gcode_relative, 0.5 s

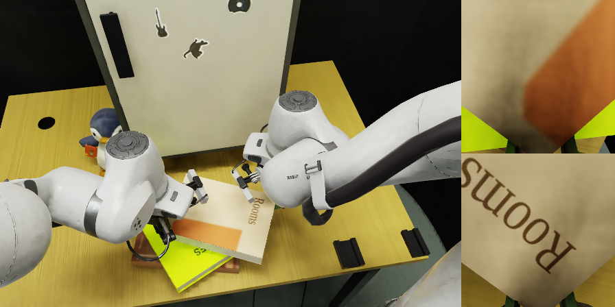R 339 -124 128, -3 3 -100, 94 33 -2, 32. L 294 155 135, 1 -3 -100, -94 -33 0, 33. Camera -99 61 954, 58 -10 -81, -16 -99 0

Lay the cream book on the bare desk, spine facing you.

T1 G91 G1 X12.2 Y-68.4 Z1.1 A0.3 B-0.1 C2.6 S31.7
T2 G91 G1 X1.4 Y-69.6 Z1.8 A-0.3 B0.1 C2.6 S33.3
